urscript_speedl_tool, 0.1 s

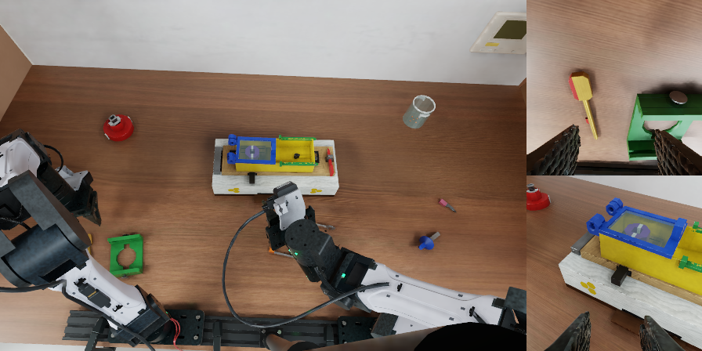R 36 672 273, -43 37 82, 89 0 46, 29. L -392 759 258, 16 96 -22, 97 -11 22, 45. Camera 836, 2 89 45, 100 -2 0

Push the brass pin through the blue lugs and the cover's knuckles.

speedl(in_tool([0.000, 0.000, 0.000, 0.00, 0.00, 0.00]), a=5) # right
rq_move(169) # right
speedl(in_tool([0.002, -0.020, 0.043, 0.05, -0.02, -0.07]), a=5) # left
rq_move(124) # left
